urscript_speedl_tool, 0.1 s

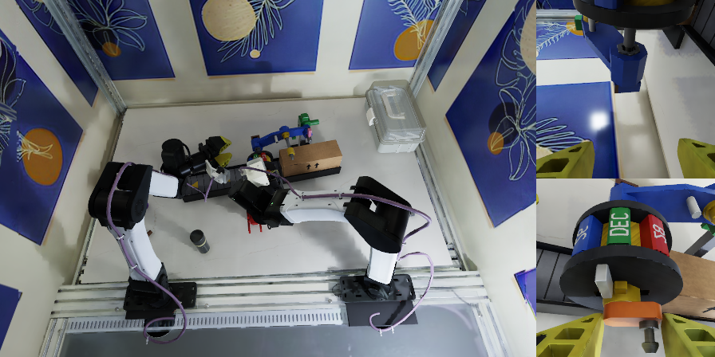R -32 804 507, 1 46 89, 92 -36 17, 35. L -153 800 614, 82 15 56, -10 99 -12, 51. Camera 941, -3 85 53, 100 3 0

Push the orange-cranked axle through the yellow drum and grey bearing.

speedl(in_tool([0.009, -0.001, 0.018, 0.00, 0.00, 0.00]), a=5) # right
rq_move(166) # right
speedl(in_tool([0.000, 0.000, 0.000, 0.00, 0.00, 0.00]), a=5) # left
rq_move(118) # left
